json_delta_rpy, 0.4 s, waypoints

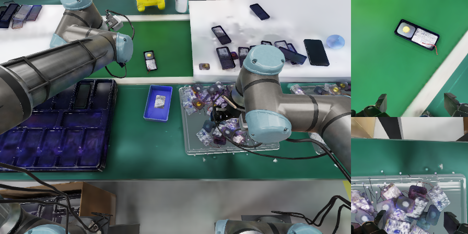R 360 -192 136, 0 0 -100, 0 100 0, 87. L 676 244 118, 19 -9 -98, -76 -65 -8, 87. Camera 69 -7 756, 46 1 -89, -1 -100 -1

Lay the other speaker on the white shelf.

{"right": {"position": {"x": -0.1, "y": 0.0, "z": 0.0}, "grip": 1.00}, "left": {"position": {"x": 99.4, "y": -87.8, "z": -24.8}, "rotation": {"roll": 5.1, "pitch": 11.2, "yaw": -27.6}, "grip": 1.00}}
